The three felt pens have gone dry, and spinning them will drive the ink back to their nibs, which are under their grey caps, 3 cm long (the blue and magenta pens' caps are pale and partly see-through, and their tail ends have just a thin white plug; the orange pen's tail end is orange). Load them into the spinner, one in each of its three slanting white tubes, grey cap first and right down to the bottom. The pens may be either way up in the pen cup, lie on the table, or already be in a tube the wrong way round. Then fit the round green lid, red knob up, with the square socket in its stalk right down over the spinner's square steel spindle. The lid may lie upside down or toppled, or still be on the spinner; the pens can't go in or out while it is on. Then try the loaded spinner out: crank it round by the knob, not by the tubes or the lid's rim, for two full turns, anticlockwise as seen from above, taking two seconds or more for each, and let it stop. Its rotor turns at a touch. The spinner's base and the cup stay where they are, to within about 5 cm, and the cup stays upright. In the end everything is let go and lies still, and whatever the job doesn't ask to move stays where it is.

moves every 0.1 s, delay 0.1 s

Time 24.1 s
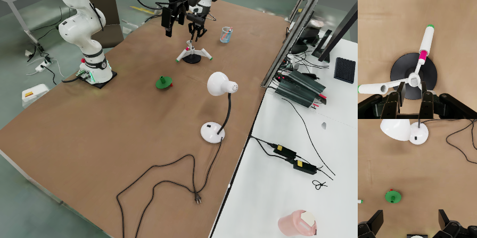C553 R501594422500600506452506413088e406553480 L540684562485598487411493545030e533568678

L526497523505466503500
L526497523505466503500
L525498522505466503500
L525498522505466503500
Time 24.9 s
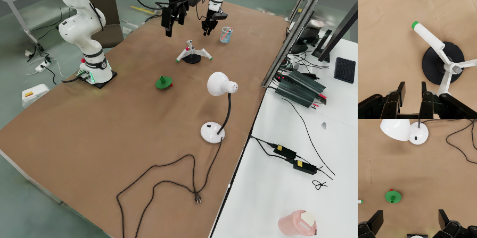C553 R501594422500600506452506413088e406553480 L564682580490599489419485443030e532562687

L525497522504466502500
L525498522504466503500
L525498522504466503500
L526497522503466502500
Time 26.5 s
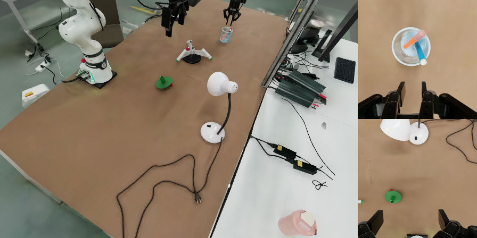C553 R501594422500600506452506413088e406553480 L611679617498600494593499463030e537558696

L516509512501478501500
L512518506500487500500
L505520500499494500500
L501515499
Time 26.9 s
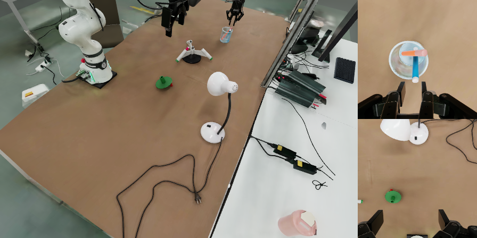C553 R501594422500600506452506413088e406553480 L618683622499600495600500491030e539560695

L499504499
hold
hold
hold
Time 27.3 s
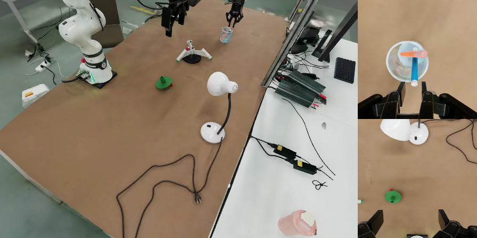C553 R501594422500600506452506413088e406553480 L618686622500600494600500492030e540561694

L500508498
L500517498500499500500
L500521498
L500518498500499500500
L500511499
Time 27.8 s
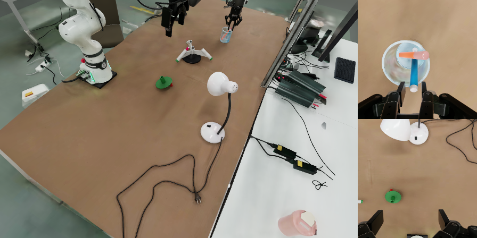C553 R501594422500600506452506413088e406553480 L618692621500600495600500493030e541563691

L501509500
L501506499500500500470
L500502499500500500470
L500500499500500500473
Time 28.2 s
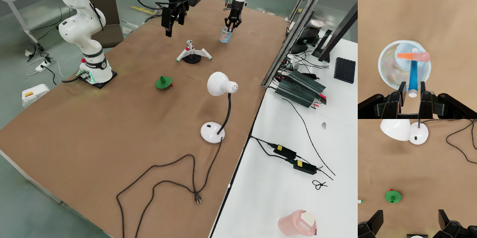C553 R501594422500600506452506413088e406553480 L618695621499600495600500493023e542564689

L499501500500499500483
L499501500500499500487
L499501500500500500487
L499491496500500500487
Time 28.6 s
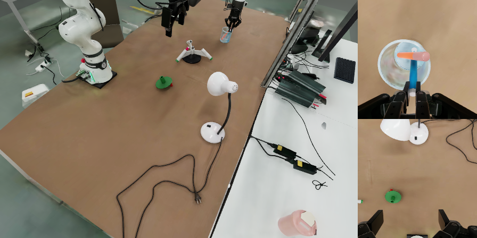C553 R501594422500600506452506413088e406553480 L618695621500600494600500494013e542564690

L499482493
L499467490
L500461491
L500449491
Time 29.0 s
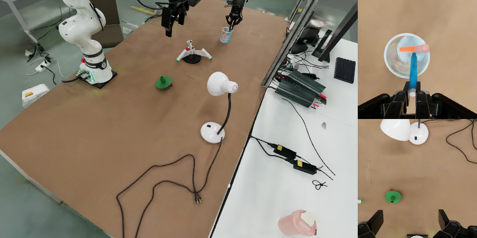C553 R501594422500600506452506413088e406553480 L617686617500600494600500493013e540562692

L500440491
L489443488501506498490
L479455484500511496490
L460485476500520491490
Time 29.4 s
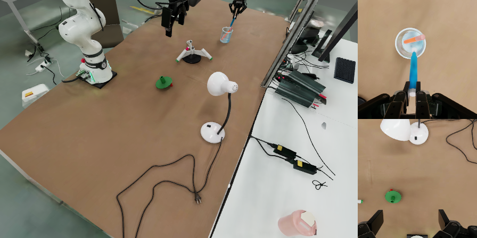C553 R501594422500600506452506413088e406553480 L615663612501600494599498487013e535557698

L451503474500528487490
L444514473500530486490
L446512474501530486490
L449509474503530485490
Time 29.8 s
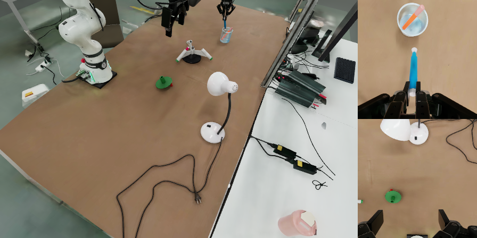C553 R501594422500600506452506413088e406553480 L593664600515598490583482448013e527554702

L447510472504529485490
L447511472505528485490
L449511472506528484490
L448511471508528484490
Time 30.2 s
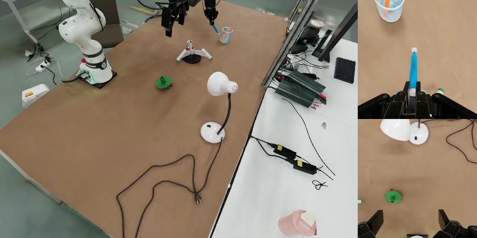C553 R501594422500600506452506413088e406553480 L569669589531594486546472416013e521554701

L448511470509527484490
L450509469511526484490
L450509469511526483490
L450509470512525483490
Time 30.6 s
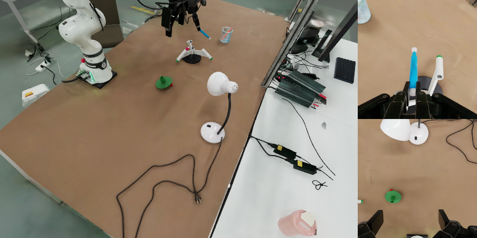C553 R501594422500600506452506413088e406553480 L545674577546587482500480402013e517557692

L452509471512523483490
L473513476509515488490
L492518481506509492490
L509516490503504497490
